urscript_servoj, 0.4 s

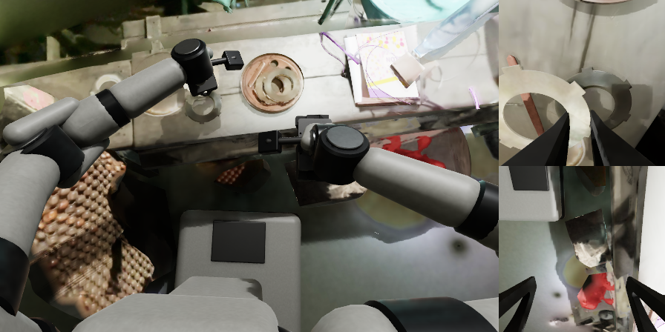R joints -54 72 -75 -141 -7 57 -57, 297 -184 137, -1 1 -100, 100 -1 -1, 89. L joints -46 17 -58 -80 -17 68 -65, 497 69 55, 0 0 -100, -94 -34 0, 20. Camera 145 -76 744, 20 3 -98, 1 -100 -3
servoj([-0.9351, 1.2632, -1.3148, -2.4626, -0.1235, 1.0018, -0.9968]) # right
rq_move(2) # right
servoj([-0.7989, 0.2957, -1.0095, -1.4036, -0.3049, 1.1953, -1.1381]) # left
rq_move(199) # left

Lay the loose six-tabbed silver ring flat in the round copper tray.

servoj([-0.8130, 0.2283, -1.0278, -1.3591, -0.3280, 1.1677, -1.1478]) # left
rq_move(255) # left
